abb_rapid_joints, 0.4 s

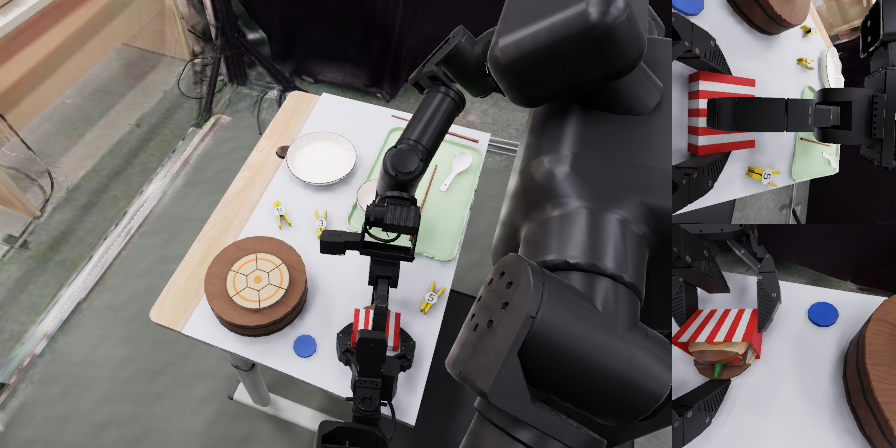R joints -38 -38 87 -111 -119 21 -44, 187 53 14, -11 49 -87, 22 -84 -50, 108. L joints -24 64 -92 -106 25 -12 -3, 187 53 13, 21 -80 -56, -97 -25 0, 92. Camera 128 427 909, 21 -54 -82, -93 -36 0
T_ROB_R: MoveAbsJ [-38.0,-38.2,87.3,-110.8,-119.4,21.5,-43.5], vmax, fine, tool0;
T_ROB_R: g_MoveTo 107.8;
T_ROB_L: MoveAbsJ [-24.1,64.3,-91.5,-106.1,24.6,-11.6,-2.8], vmax, fine, tool0;
T_ROB_L: g_MoveTo 91.8;

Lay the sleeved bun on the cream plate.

T_ROB_R: MoveAbsJ [-38.3,-34.2,88.1,-110.0,-120.3,19.6,-52.3], vmax, fine, tool0;
T_ROB_L: MoveAbsJ [-23.9,68.6,-91.7,-108.8,24.5,-12.6,-3.1], vmax, fine, tool0;
T_ROB_L: g_MoveTo 103.8;
